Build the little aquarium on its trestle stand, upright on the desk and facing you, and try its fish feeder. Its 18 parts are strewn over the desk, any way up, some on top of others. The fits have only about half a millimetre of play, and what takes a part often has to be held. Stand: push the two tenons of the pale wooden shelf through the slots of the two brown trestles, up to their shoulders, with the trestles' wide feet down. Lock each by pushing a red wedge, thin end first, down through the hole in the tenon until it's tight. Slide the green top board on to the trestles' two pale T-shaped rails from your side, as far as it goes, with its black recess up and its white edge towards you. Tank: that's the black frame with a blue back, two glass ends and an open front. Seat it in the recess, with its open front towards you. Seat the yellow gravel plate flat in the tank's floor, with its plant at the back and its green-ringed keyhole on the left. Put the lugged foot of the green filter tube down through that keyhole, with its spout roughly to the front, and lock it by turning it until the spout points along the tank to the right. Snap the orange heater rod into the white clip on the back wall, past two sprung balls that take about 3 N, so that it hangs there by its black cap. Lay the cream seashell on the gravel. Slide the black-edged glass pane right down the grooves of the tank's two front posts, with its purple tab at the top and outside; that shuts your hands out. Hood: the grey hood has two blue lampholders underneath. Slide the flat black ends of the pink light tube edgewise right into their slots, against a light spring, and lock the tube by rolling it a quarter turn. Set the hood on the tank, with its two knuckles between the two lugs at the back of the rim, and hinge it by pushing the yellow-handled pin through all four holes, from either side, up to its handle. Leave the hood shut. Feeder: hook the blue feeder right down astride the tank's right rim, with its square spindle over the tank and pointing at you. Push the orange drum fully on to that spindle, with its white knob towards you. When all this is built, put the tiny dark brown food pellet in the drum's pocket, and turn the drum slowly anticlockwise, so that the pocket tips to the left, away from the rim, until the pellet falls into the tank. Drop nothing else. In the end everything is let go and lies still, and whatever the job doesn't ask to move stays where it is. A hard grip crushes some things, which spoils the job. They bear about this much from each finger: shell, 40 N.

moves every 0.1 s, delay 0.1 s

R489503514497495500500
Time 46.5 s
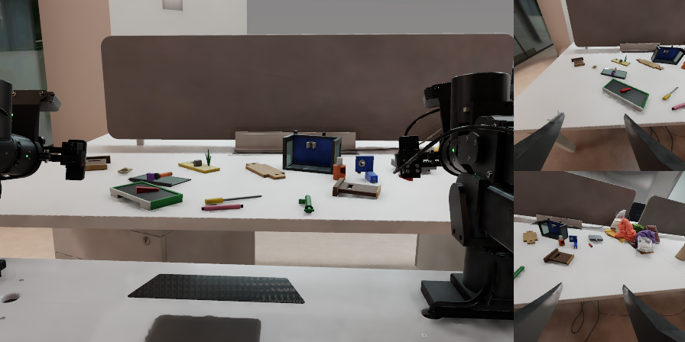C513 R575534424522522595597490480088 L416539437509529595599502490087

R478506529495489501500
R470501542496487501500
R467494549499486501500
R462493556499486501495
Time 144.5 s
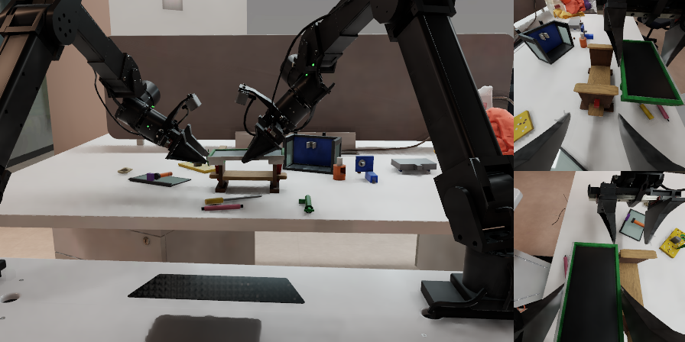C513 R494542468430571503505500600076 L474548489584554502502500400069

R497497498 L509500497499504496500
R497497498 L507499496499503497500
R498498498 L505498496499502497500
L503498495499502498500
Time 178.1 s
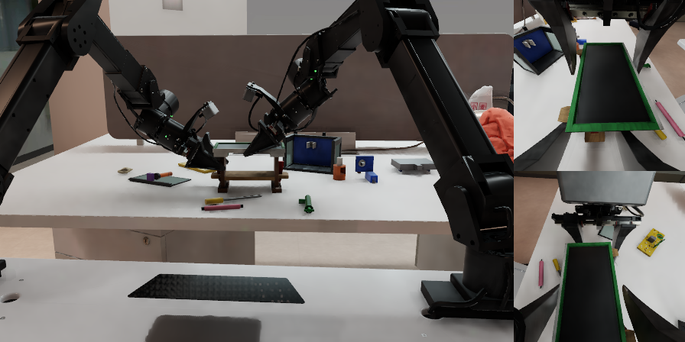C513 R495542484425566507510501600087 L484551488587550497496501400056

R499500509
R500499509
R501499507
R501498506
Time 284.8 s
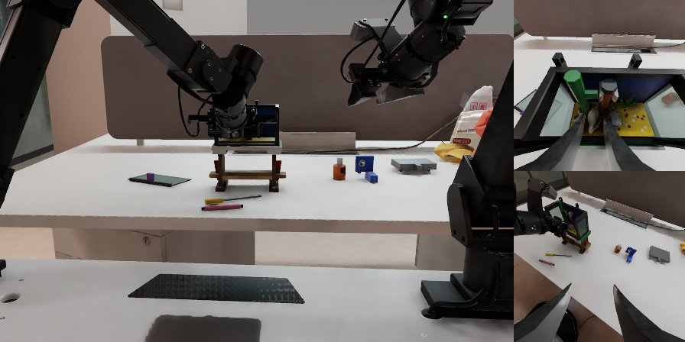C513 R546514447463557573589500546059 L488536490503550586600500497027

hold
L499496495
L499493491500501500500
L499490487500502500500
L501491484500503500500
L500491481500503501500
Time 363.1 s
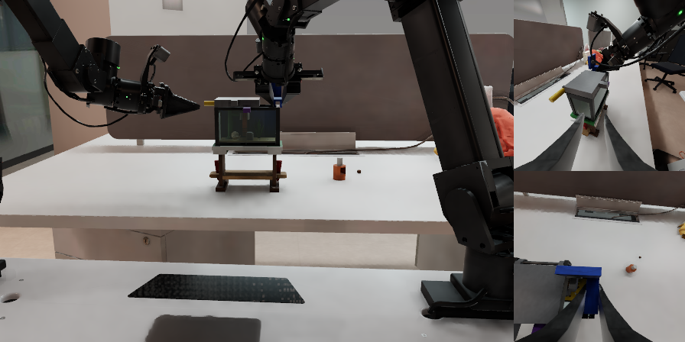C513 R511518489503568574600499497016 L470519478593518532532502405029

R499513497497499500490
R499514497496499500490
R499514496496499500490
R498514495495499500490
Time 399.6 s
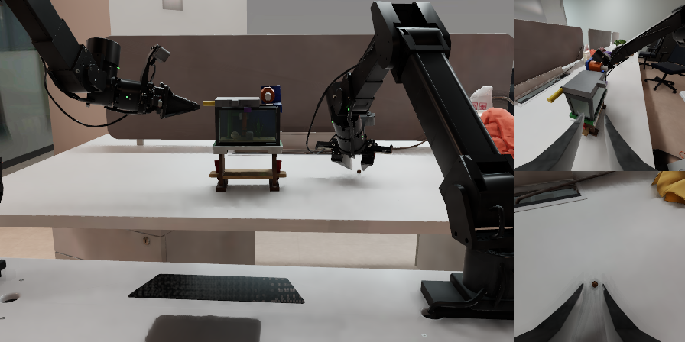C513 R561561519530570565590501457026 L470519478593518532532502405029

R502506502
R501506501500500500473
R500505501500500500474
R500506501499500500486
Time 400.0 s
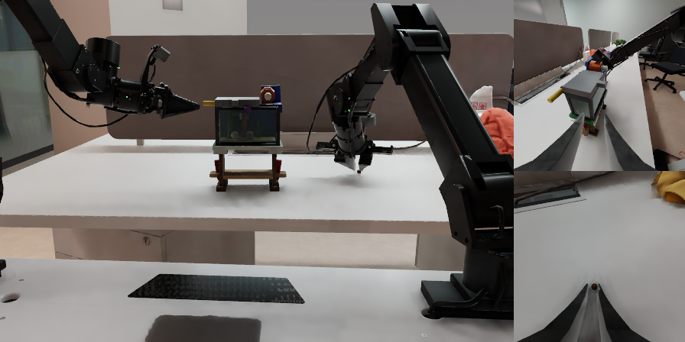C513 R561560520530569565590501457000 L470519478593518532532502405029

R500507499
R500504499
hold
hold
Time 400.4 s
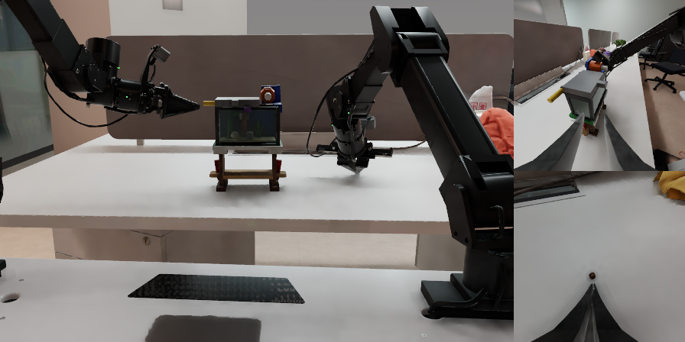C513 R561562519530571564590500457000 L470519478593518532532502405029

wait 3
R500501500500500500527
R500501500500500500527
R500500500500500500519
hold
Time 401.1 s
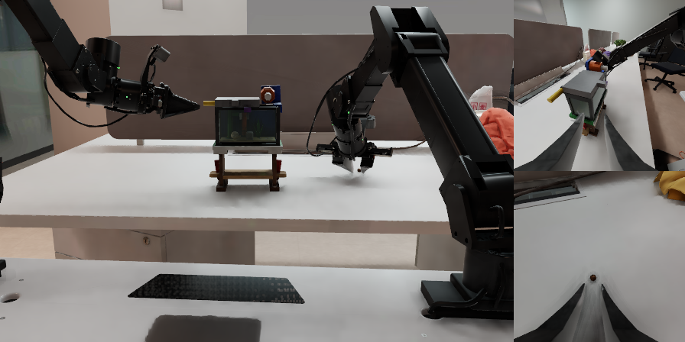C513 R561562520530571564590500457026 L470519478593518532532502405029

hold
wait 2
R498495495
R495489490
R494484487
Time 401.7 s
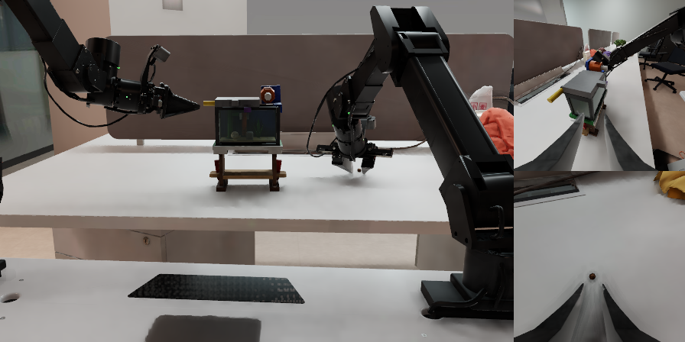C513 R561562518530571563590500457026 L470519478593518532532502405029

R493480488
R495486493
R499492496
R501497498
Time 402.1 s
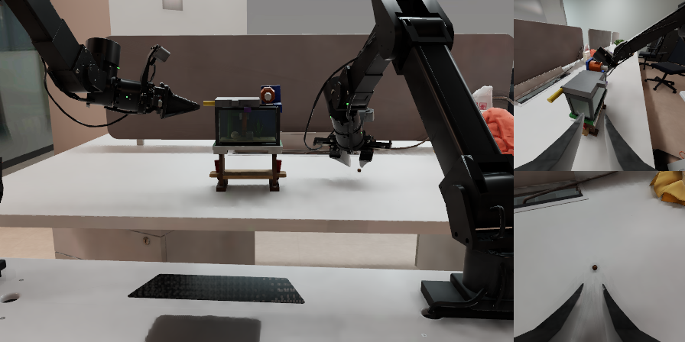C513 R558558515529571564591501458026 L470519478593518532532502405029

R502496499
R502495499
R502495499
R501496499
hold
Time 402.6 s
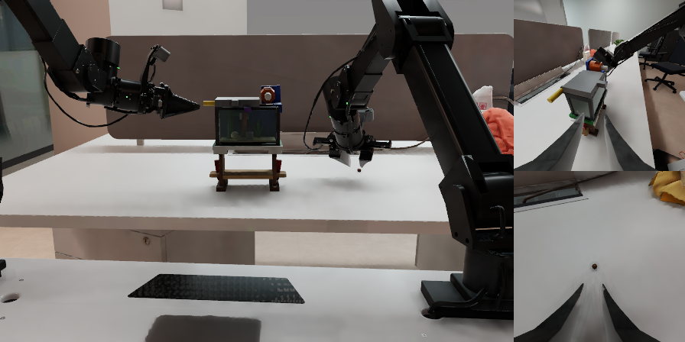C513 R559557515530571564591500457026 L470519478593518532532502405029

hold
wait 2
R501496501500494500500
R503492501500488500500
R504496508501488500500
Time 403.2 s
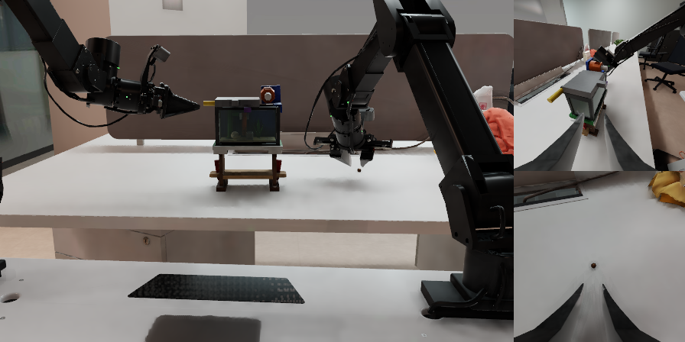C513 R559556514528571565592500460026 L470519478593518532532502405029

R504503513502492500500
R500508512501495500500
R499511509
R498508506
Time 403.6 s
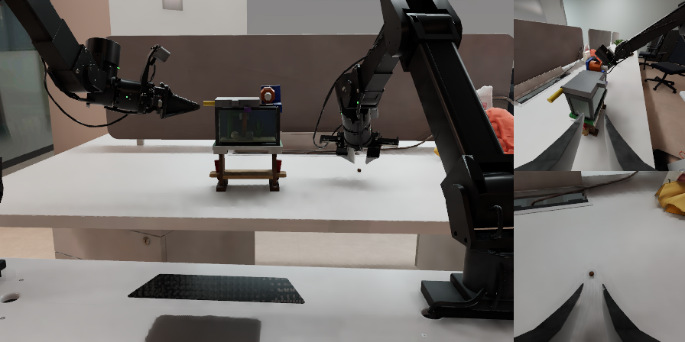C513 R562557518523570568594500467026 L470519478593518532532502405029

R498506505
R499504503
R499504503
R499504502
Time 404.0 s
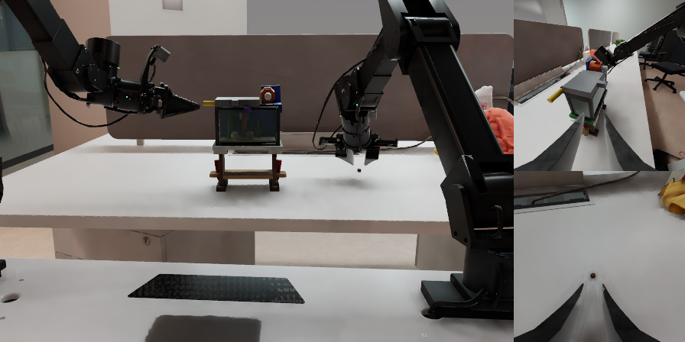C513 R562557518523570568595500468026 L470519478593518532532502405029

R498504502
R499503501
hold
hold
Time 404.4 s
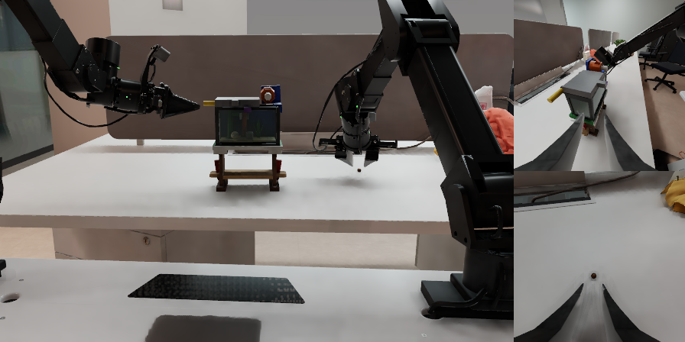C513 R561558519522570568595501469026 L470519478593518532532502405029

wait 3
R501503503
R501505505
R502506505
R502506505
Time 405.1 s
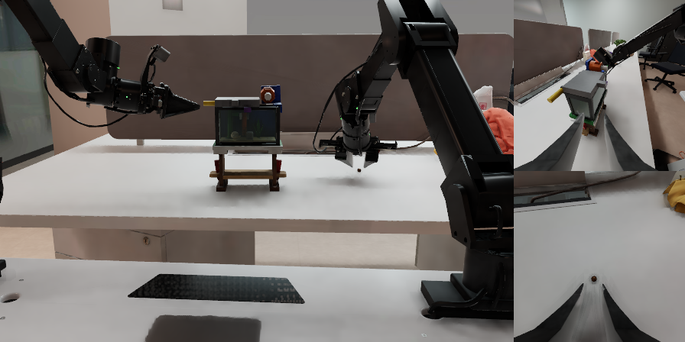C513 R562559520522570568595501469026 L470519478593518532532502405029

R502504504
R501505503
R501505504
R501505504
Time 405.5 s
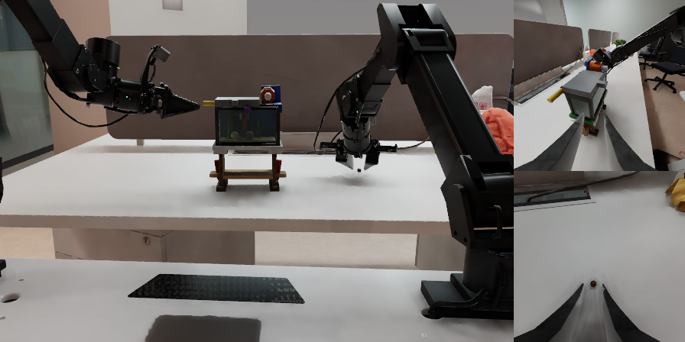C513 R562561522522570568595501469026 L470519478593518532532502405029

R502503502
R501502501
R500501500499501500474
R500501499499501500474
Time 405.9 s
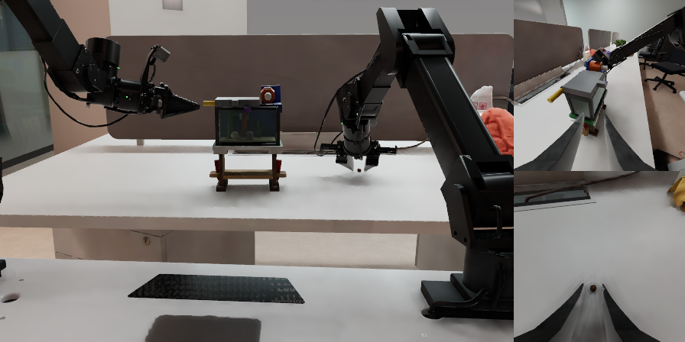C513 R562562523522570568595501469014 L470519478593518532532502405029

R500502498499501500486
R500502498499500500492
R500501498499500500492
R500501498499500499492
R500501498
R501501498
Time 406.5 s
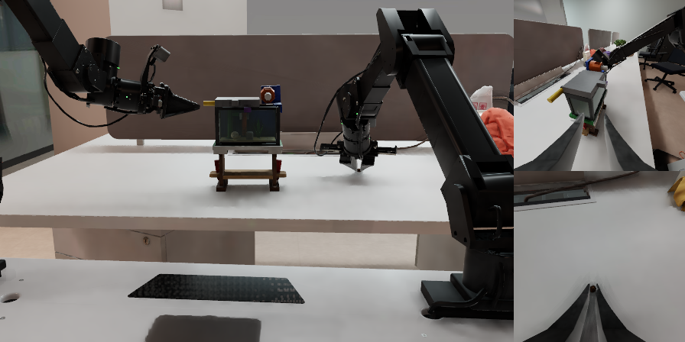C513 R563562523522570568595501469008 L470519478593518532532502405029

hold
hold
R500492499
R500483500
R499472500
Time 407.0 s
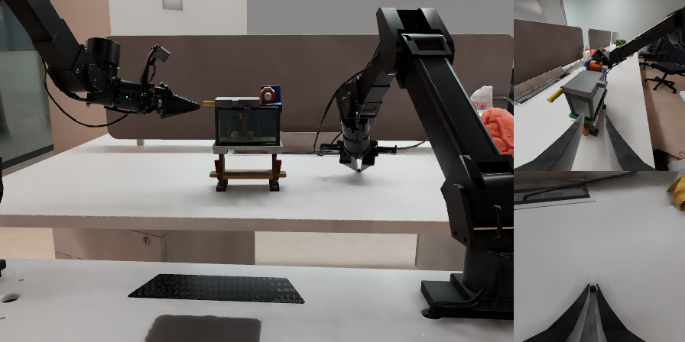C513 R563562522523572566595499468008 L470519478593518532532502405029

R498461502503500500492
R492444499504497500492
R486434495503494500492
R472429488502488500492
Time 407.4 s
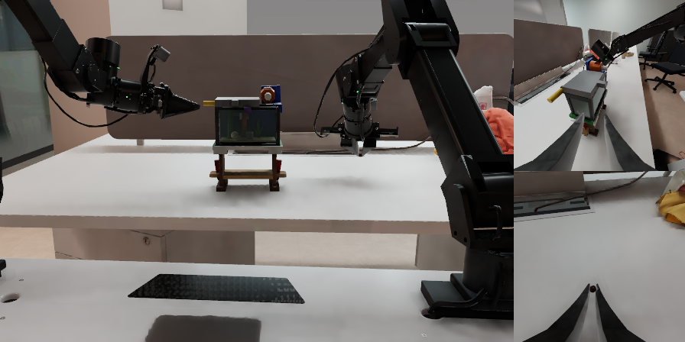C513 R561545520522571567596499471008 L470519478593518532532502405029

R463432481502483501492
R454440475501479501492
R451445473501477500492
R447451470501475499492
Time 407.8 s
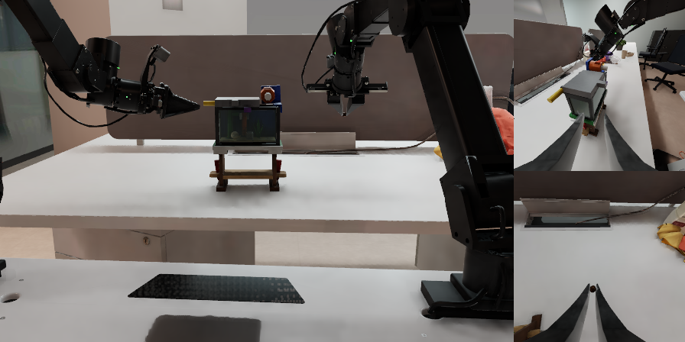C513 R546522512505571571600500493008 L470519478593518532532502405029

R445454468502474499492
R444456467503473500492
R443458467503473500492
R445465468503473500492
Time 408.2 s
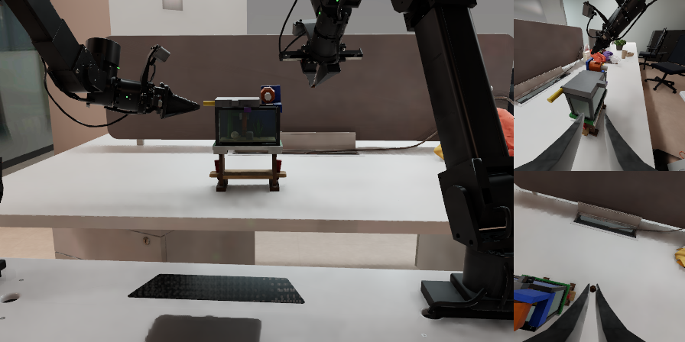C513 R525507499483570569597498526008 L470519478593518532532502405029

R447468469504474500492
R455481474505477501492
R462492479505481501492
R476504489504488501492
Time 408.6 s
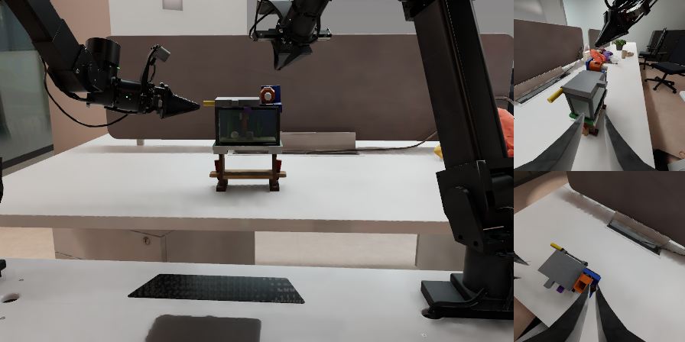C513 R510501489466569564587497550008 L470519478593518532532502405029

R487510497504494502492
R494506502504497502492
R496500504504498502492
R496495504504499503492
